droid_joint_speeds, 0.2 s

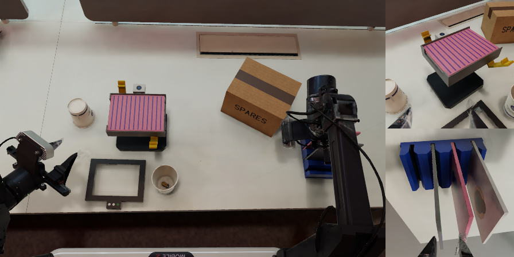R joints -4 96 96 -79 26 -95, 330 -412 195, 13 -45 -88, 99 -1 14, 20. L joints 11 43 48 -34 42 22, 277 229 250, 75 -54 -38, -58 -81 0, 49. Camera 8 -11 957, 41 -6 -91, -2 -100 6

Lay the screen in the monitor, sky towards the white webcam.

[-0.09, 0.07, 0.02, -0.02, 0.04, -0.06, 0.76, 0.00, 0.00, 0.00, 0.00, 0.00, 0.00, 0.43]
